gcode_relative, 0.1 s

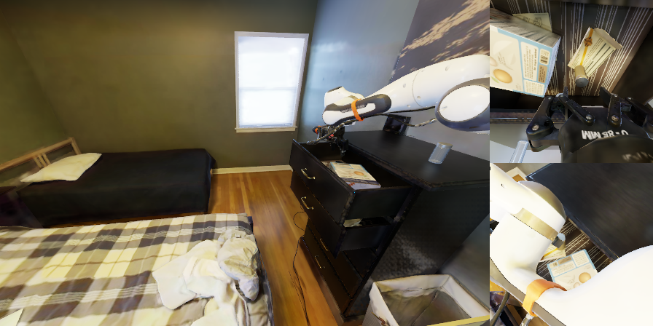R 734 -40 -33, 2 -32 -95, 100 4 0, 76. Camera -54 572 333, 88 -10 -46, -11 -99 0

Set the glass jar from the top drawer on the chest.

G91 G1 X0.0 Y0.0 Z0.0 A-0.2 B0.0 C-0.1 S76.4
